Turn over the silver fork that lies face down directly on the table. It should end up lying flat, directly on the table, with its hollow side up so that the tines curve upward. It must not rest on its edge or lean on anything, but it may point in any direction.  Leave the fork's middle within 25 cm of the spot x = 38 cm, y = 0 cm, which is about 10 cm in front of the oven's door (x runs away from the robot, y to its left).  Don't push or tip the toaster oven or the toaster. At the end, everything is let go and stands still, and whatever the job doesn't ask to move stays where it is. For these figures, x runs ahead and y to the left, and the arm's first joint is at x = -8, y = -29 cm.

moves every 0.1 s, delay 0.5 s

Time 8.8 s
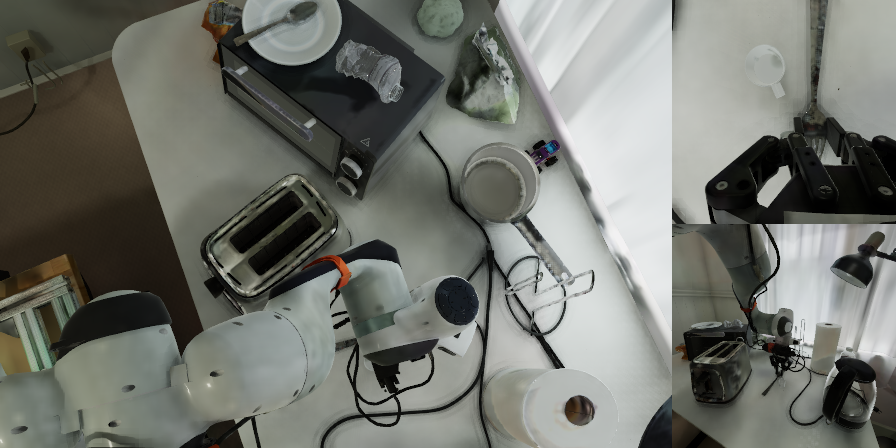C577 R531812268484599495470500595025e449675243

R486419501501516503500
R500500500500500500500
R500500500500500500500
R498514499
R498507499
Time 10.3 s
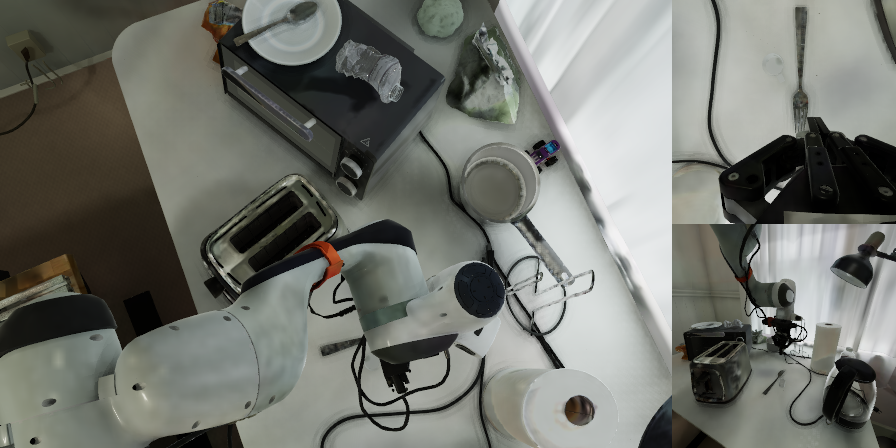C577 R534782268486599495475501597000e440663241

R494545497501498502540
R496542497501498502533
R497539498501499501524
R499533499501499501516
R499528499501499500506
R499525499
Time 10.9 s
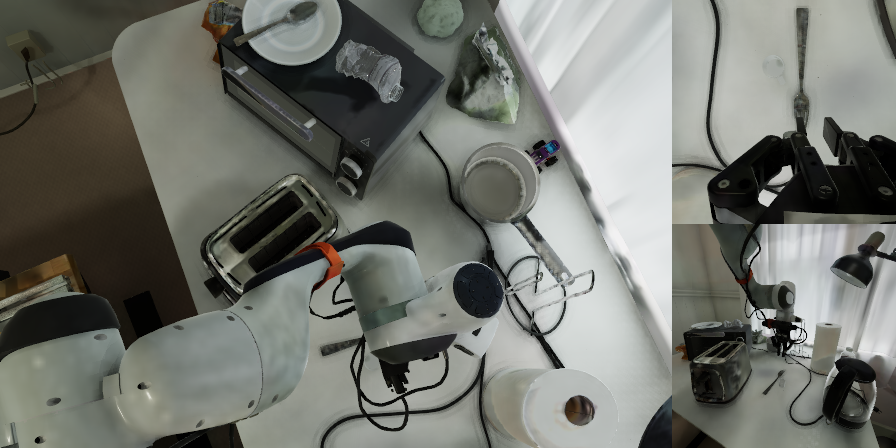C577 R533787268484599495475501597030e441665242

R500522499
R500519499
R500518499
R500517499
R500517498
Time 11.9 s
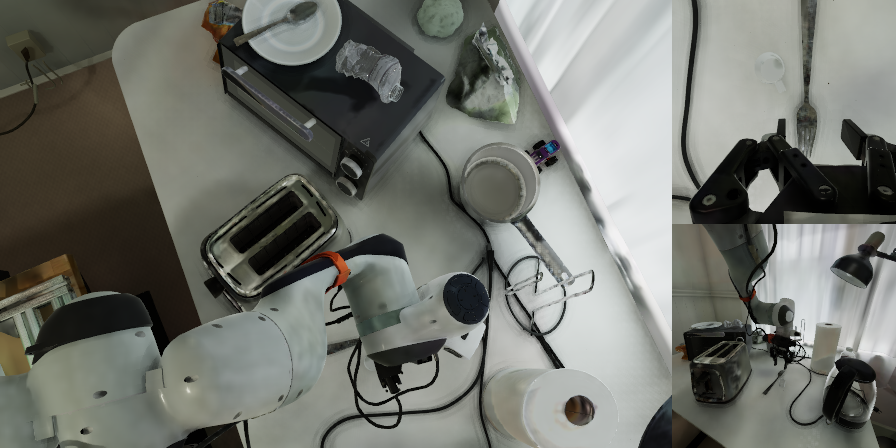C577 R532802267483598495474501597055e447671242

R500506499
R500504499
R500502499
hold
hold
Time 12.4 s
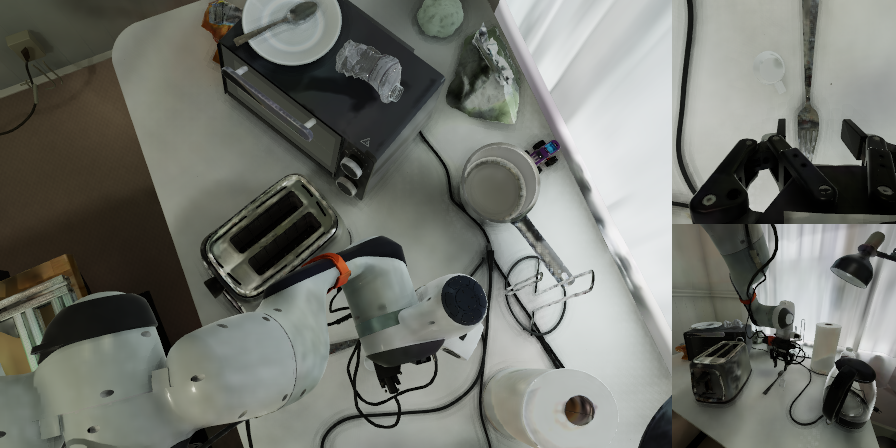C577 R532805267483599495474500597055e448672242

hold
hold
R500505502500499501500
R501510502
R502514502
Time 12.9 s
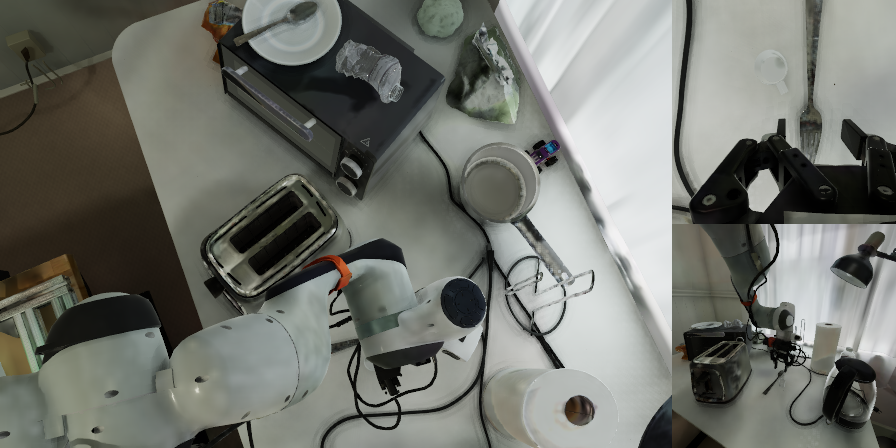C577 R532806267483599495474500596055e448673242

R503513501
R504512502
R505510502
R505510502
R505508502
R505508501
R505508501
R505506501
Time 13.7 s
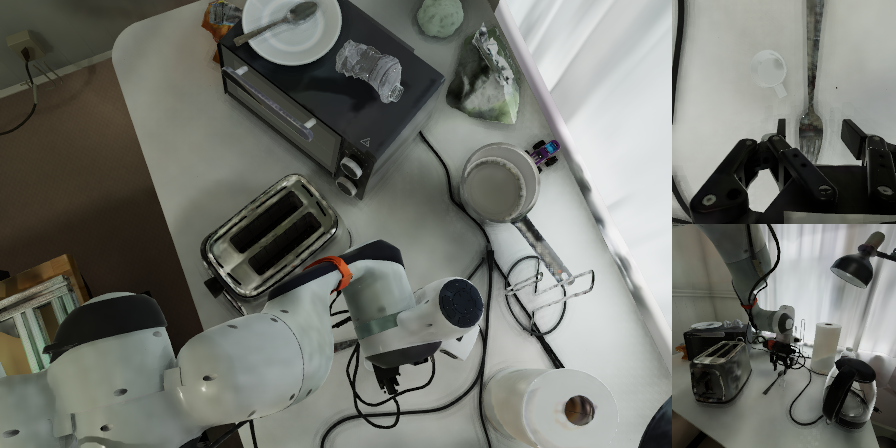C577 R531810267483598495473500596055e450675243

R505505501
R505503501500500500460
R504502501500500500460
R504501501500500500460
R504501501500500500460
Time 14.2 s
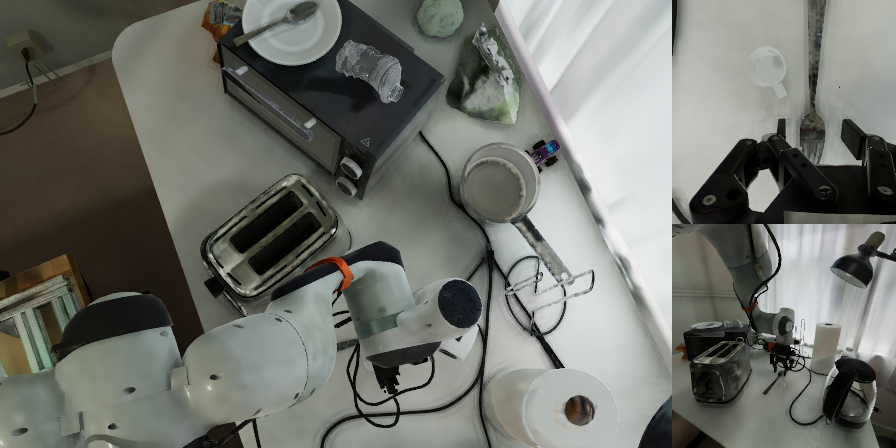C577 R531813267483598495473500596055e450676243

R503501501500500500468
R502501500500500500475
R501501500500500501475
R500501500500500501475
hold
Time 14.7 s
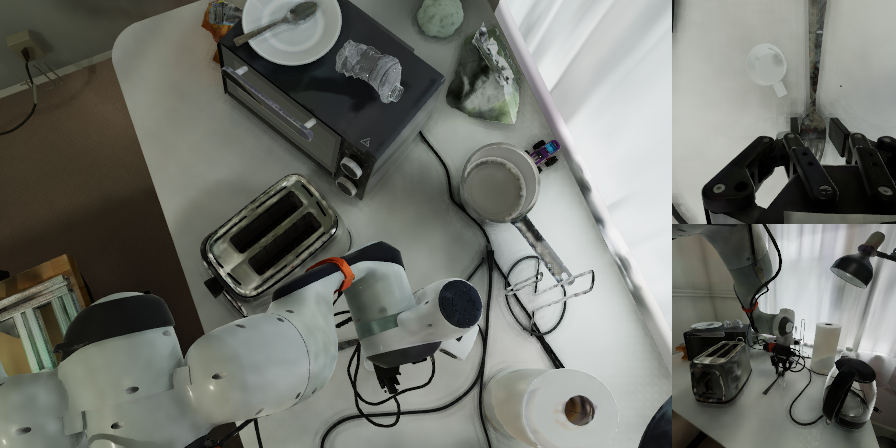C577 R532813267483598495473500596026e451677243

R498501500
R497501499
R497501499
R497501499
R497501499
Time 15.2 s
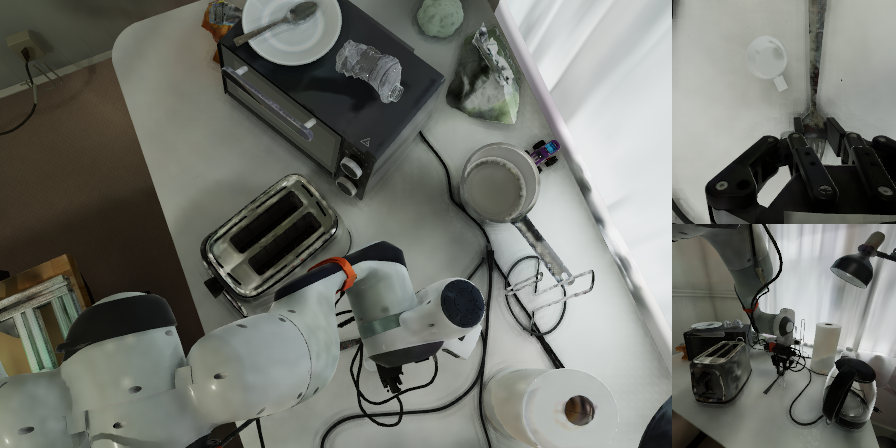C577 R533813268483599496473500596025e451678243

R497501499
R497501499
R497501499
R497501500
R498501500
R498501500
R498501500
R498501500
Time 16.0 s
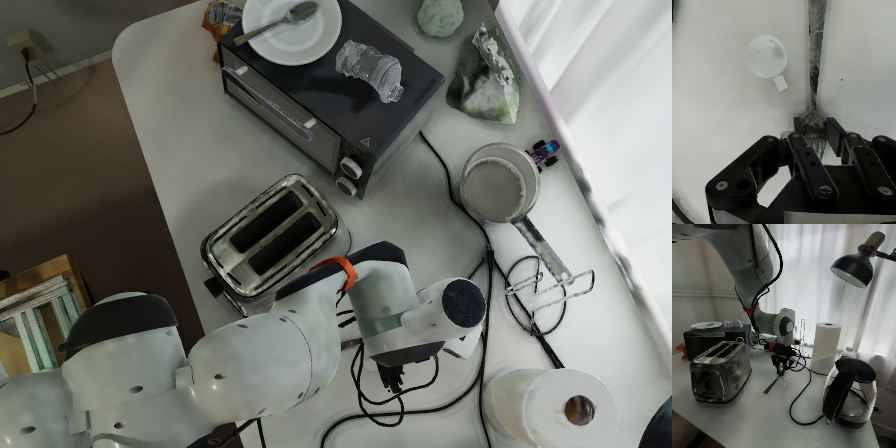C577 R533813268483598496473500596025e451678243

R498501500
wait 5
R499494500
R499488500
R499474500
R500460501
R502442501
R504427502
R503415502501502497490
R502409502501505497490
R500407502501510498490
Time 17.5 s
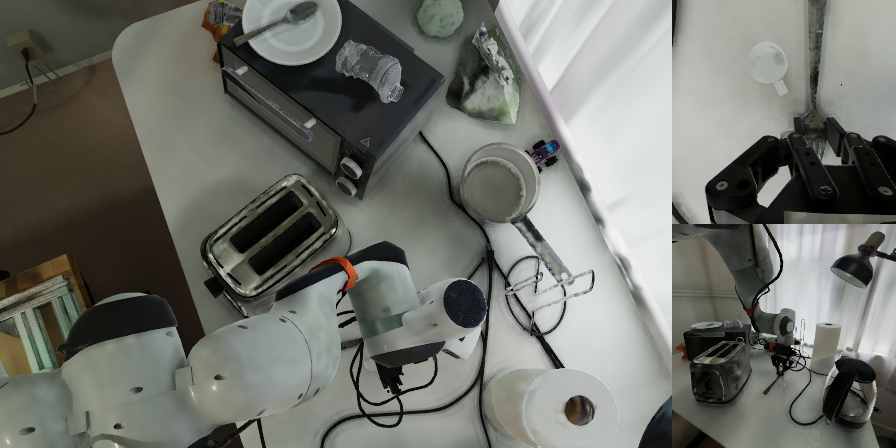C577 R532812267481598495473500596025e450676243

R499408502501515498490
R497411507500521498490
R495414512500525498490
R489420523500528498490
R484425533500530497490
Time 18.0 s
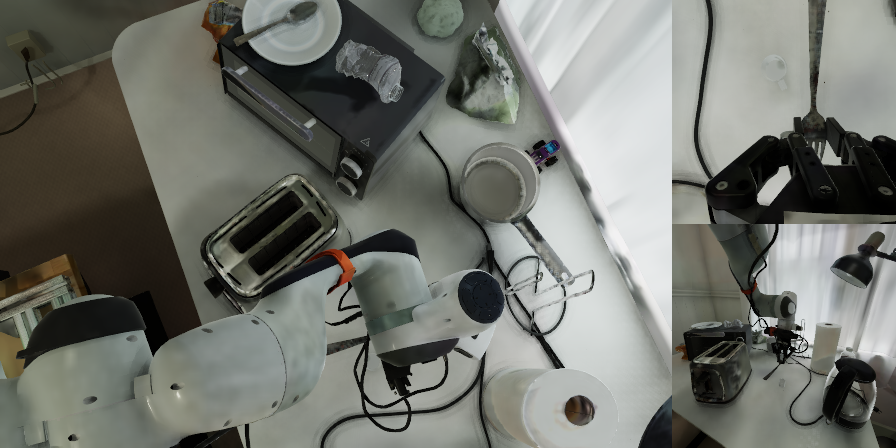C577 R533788267480598495475500597025e443667241

R477434543499530494490
R472442549498529492490
R468453547497526488490
R465462543496524484490
R473472529497518485490
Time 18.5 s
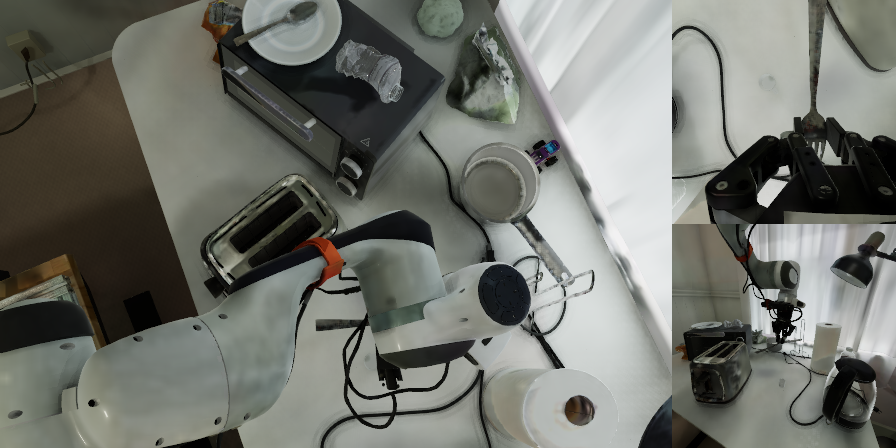C577 R531760271480598501502500600025e433657240

R473477524495517483490
R474479523494517481490
R478482520495514482490
R474483525495514481490
R471482527495514481490
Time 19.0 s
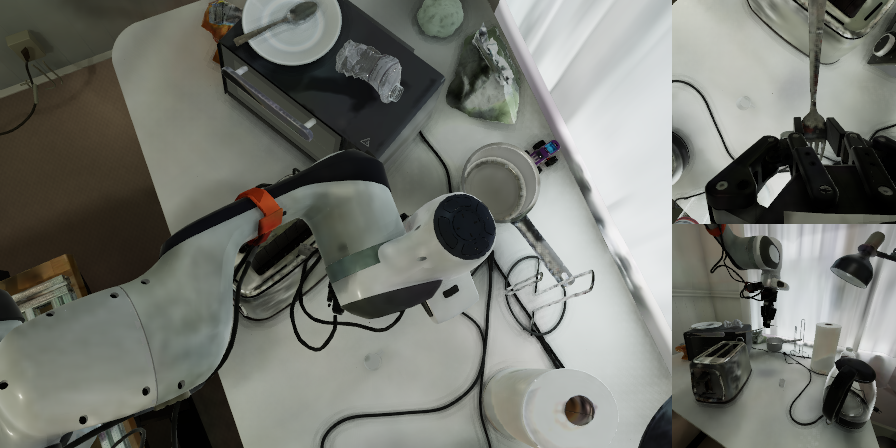C577 R522745289490599501530502595025e422650242

R474483524496513482490
R471484527495513482490
R470485528494513481490
R471487527495512482490
R468489529495511482490
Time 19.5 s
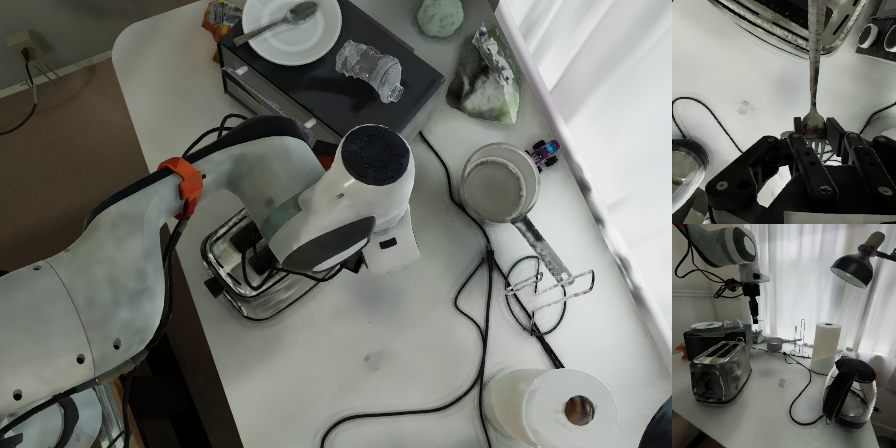C577 R514742298506599492546505589025e411645243

R466490528494511482490
R466490525493511483490
R463492525492510484490
R463494526492509484490
R463497528491508484490
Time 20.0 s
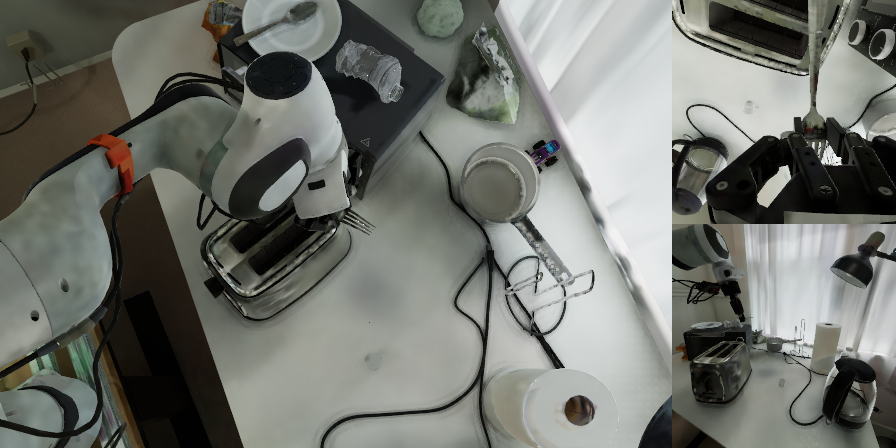C577 R504740308520596480557505582025e405643244

R464500529491506484490
R465502530491504484490
R466502532491502484490
R477500525494501488490
R477501525494501487490
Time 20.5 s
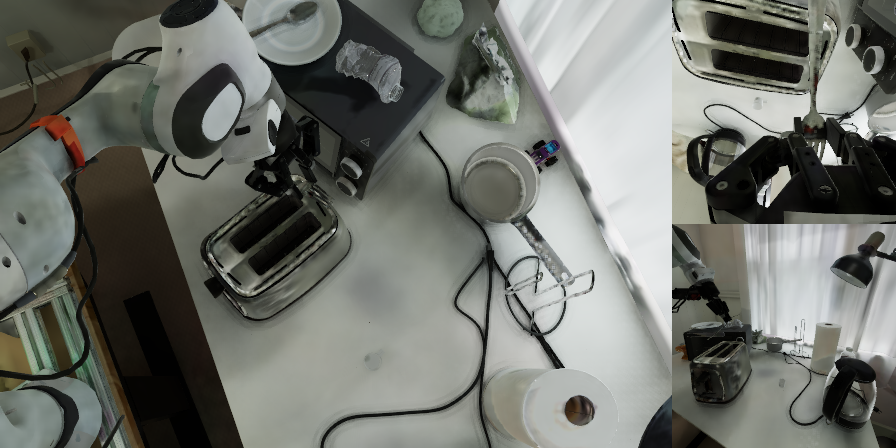C577 R489741319535587464566504575025e402643249

R476503525493501486490
R470505527492501485490
R464510530491501484490
R462513531490501483490
R466513529491501484490
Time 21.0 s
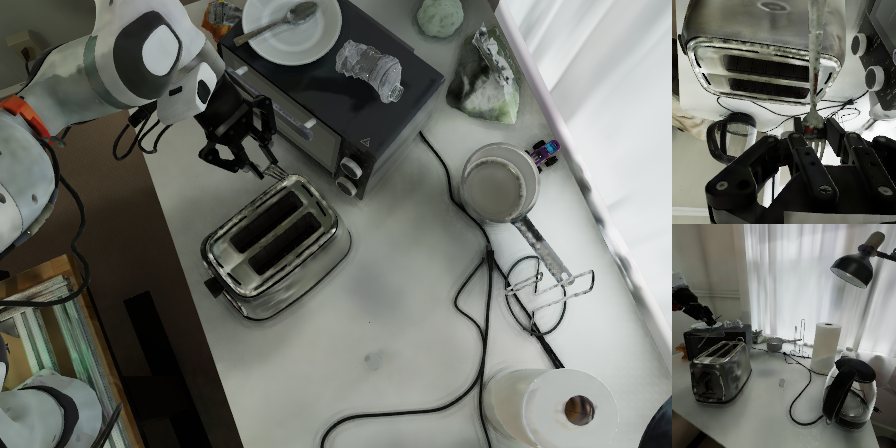C577 R476744326546576453568504574025e403646256

R468517528490500483490
R469519527489500482490
R475516523491500484490
R476521523490501483490
R478524521488501481490
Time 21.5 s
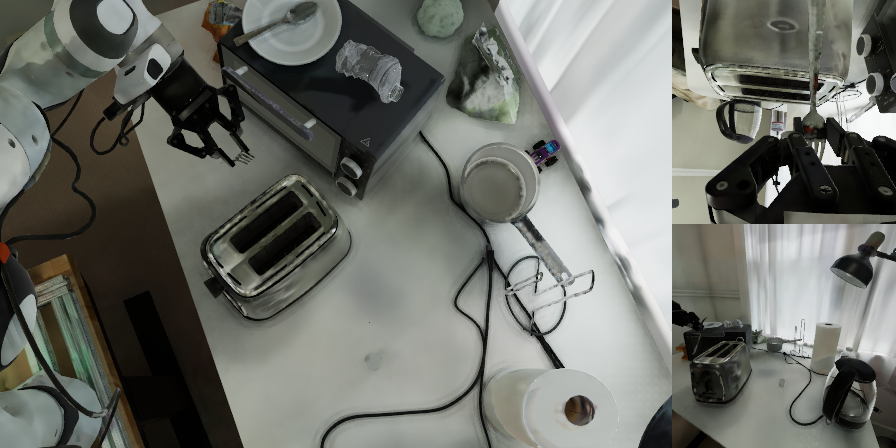C577 R464748333557559443568504573025e405652268

R483529519486500479490
R486532518485500478490
R491525516490500482490
R496521514492500484490
R499514513494500486490
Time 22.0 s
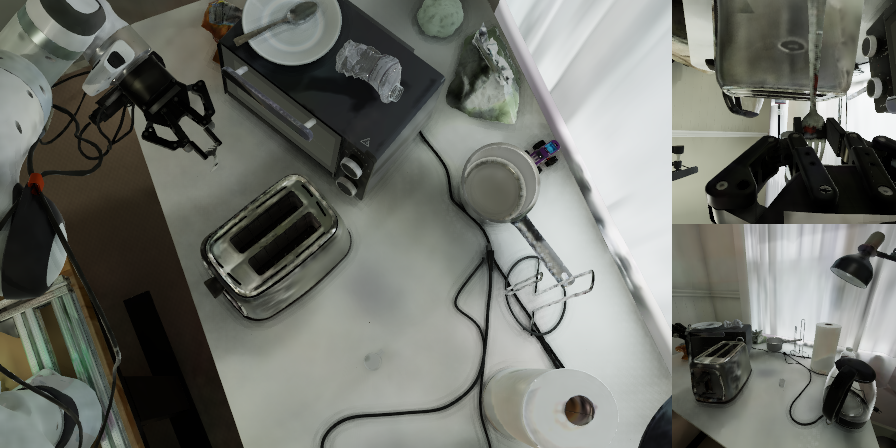C577 R453757338567537436568504573025e405665285

R500509512494500487490e478537521
R499508512495500488490e477533518
R497503513497499490490
R495502513498499492490
R495500513498499493490
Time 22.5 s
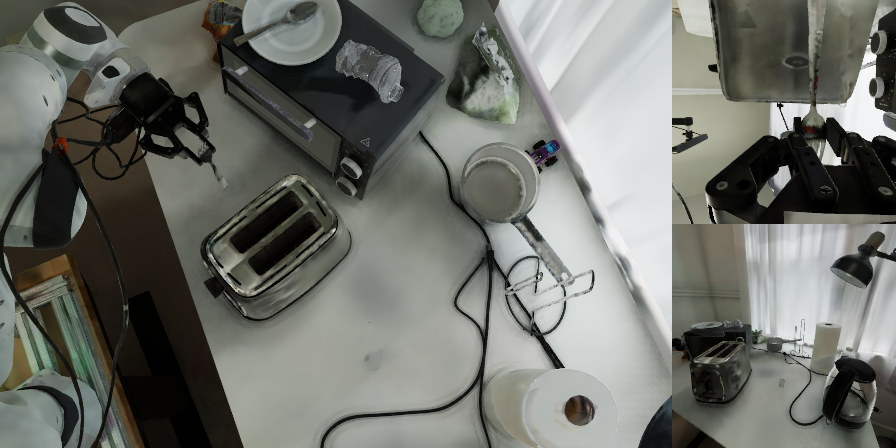C577 R449770339572508431569505573025e401686301

R497499512498499493490
R498500512498498493490
R498501512498498493490
R498499512498498494490
R498496512499498496490e484509504
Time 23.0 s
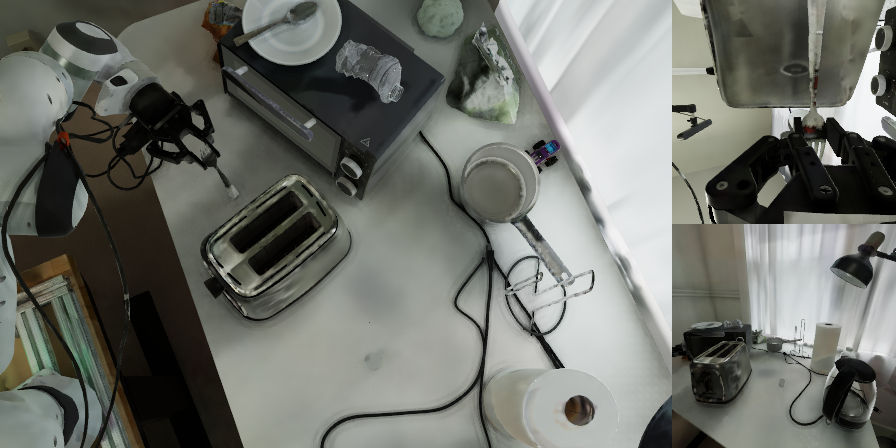C577 R449775340572496430570503572025e397697306

R498494512501498497490e485503503
R497491512501498498490
R496492511
R496493510
R497495508
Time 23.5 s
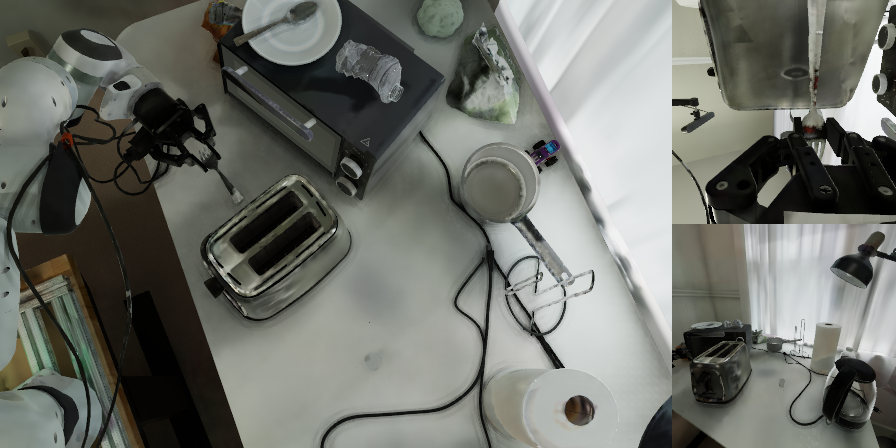C577 R449778340571489431570502571025e395703308

R498498505
R500500502
R502501500
R503501499
R502501499
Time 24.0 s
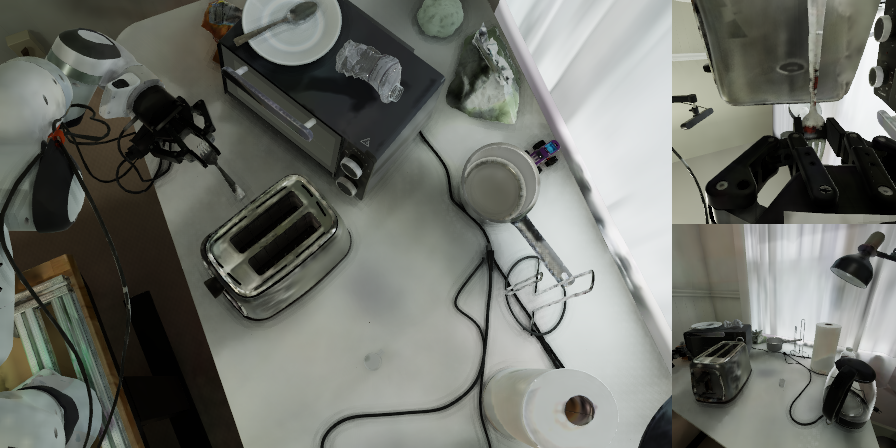C577 R448776342572487431569501572025e392704308

hold
hold
hold
hold
hold
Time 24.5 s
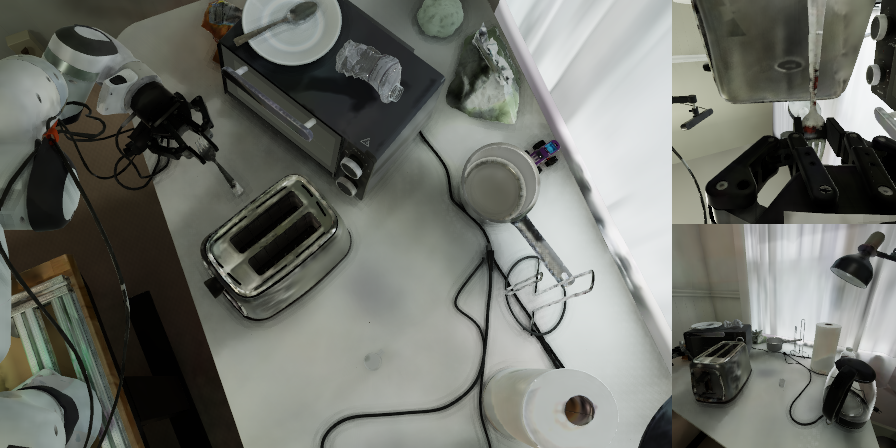C577 R448776343572488432569500572025e391704308

hold
R497504502502500503490
R493509505504500505490
R488513510507500508490
R485515513509500510490
R481516518512501512490
R479517521515501514490
R478521522517502516490e500488497
R478527523518502517490e501488497
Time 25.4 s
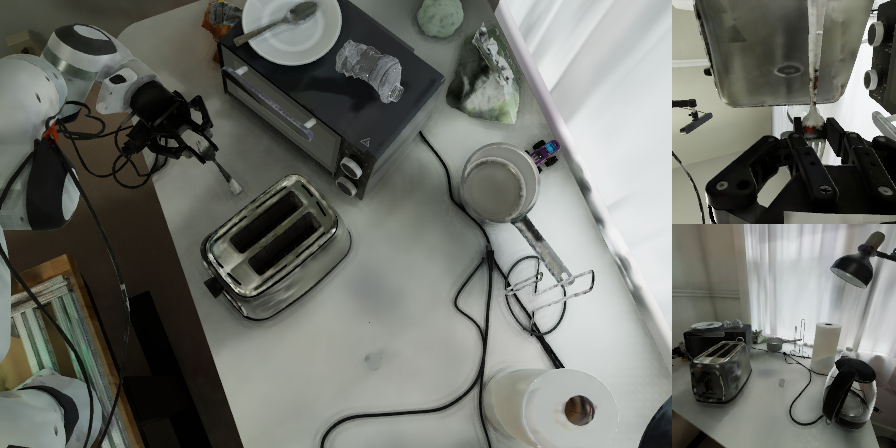C577 R447778344573493432569501573025e391703308

R479532522519502517490
R479537521519501517490
R480541519519501517490
R483544515519502517490
R486545510519503517490
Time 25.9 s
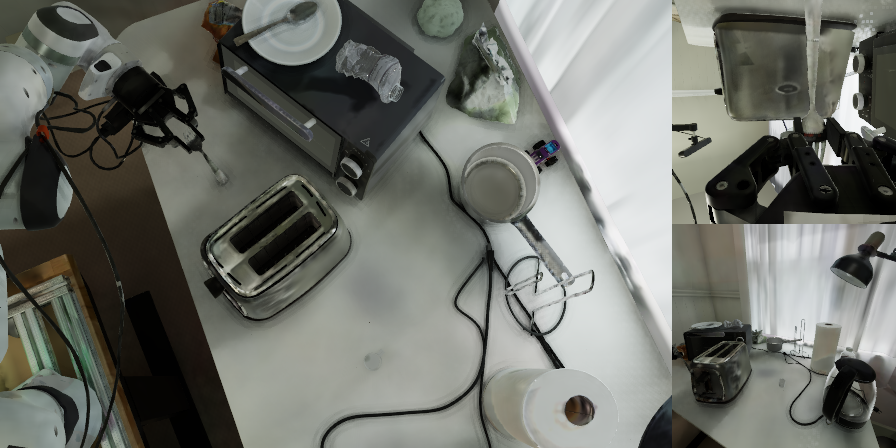C577 R440781351572515432568502573026e391698307

R488545507518503517490e516482491
R490543504517503517490e516480490
R491537502516503515490
R493527499512503511490
R495523497509503507490
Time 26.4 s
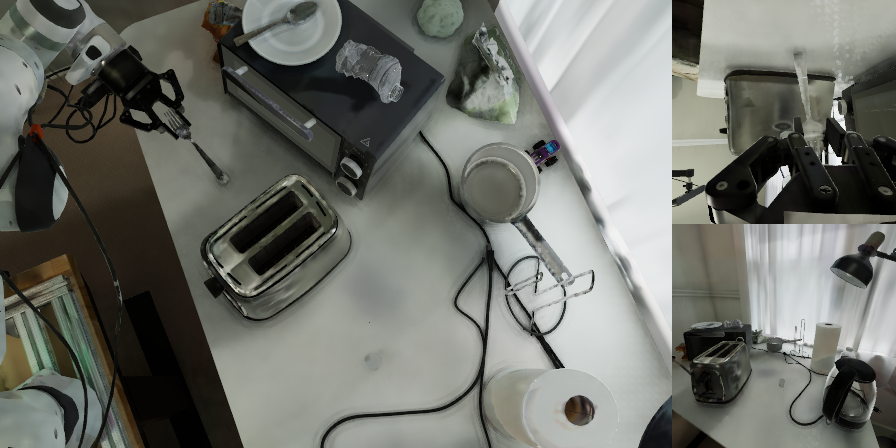C577 R432791360566544439567502574026e393692305

R495521496507503504490
R495520496505503503490e498498499
R495519497504503502490e496500501
R496517497504503502490
R497515498503502501490
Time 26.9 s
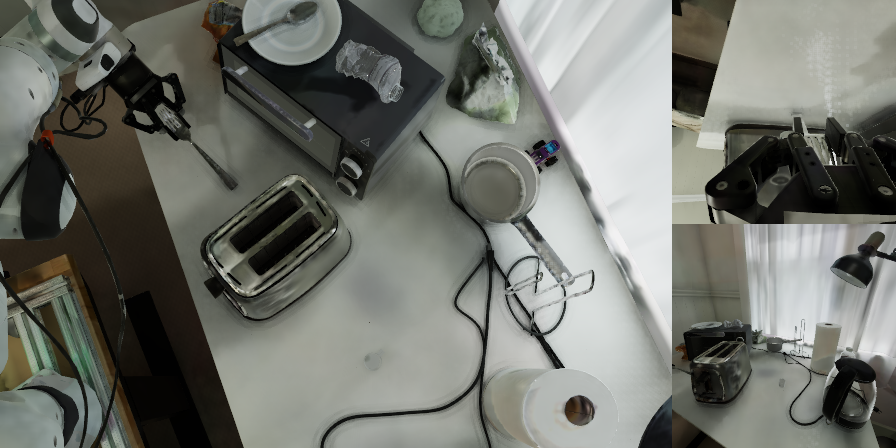C577 R430802363555565448567502574025e397687302

R497514498503502501490
R498513498
R498511498e492501502
R499509498e492501502
R499507498
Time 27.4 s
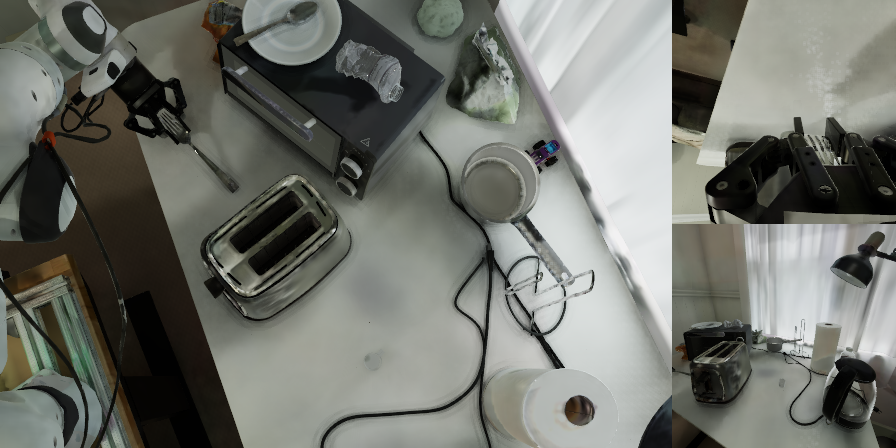C577 R428807363552570451568502573025e397686302

R499506498
R499505498
R499505498
R499504498
R500503499
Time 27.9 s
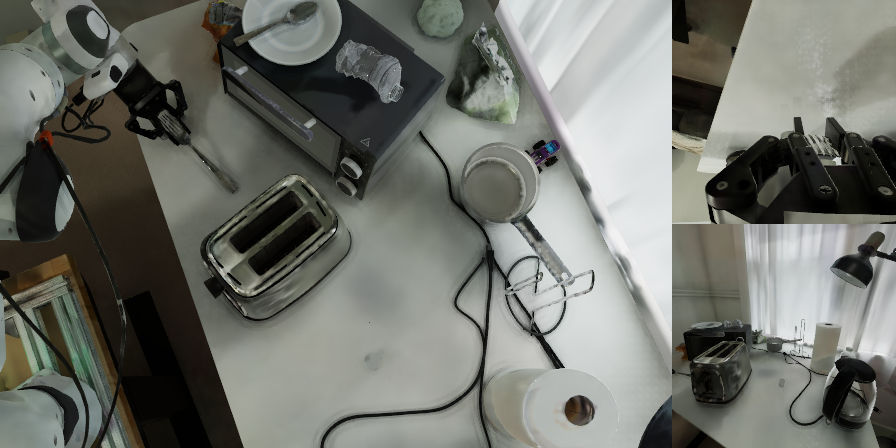C577 R428809363551571451568501573025e397686302

R500502500
hold
hold
hold
hold
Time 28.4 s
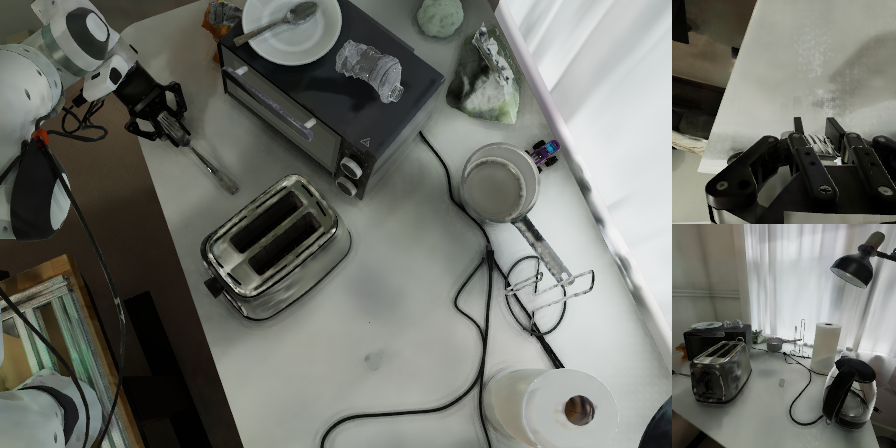C577 R428810362551571451569501573025e396686302

R500501501500500500525
R500501501500500500525
R500501501500500500525
R500500500500500500517
R500499501500499500508
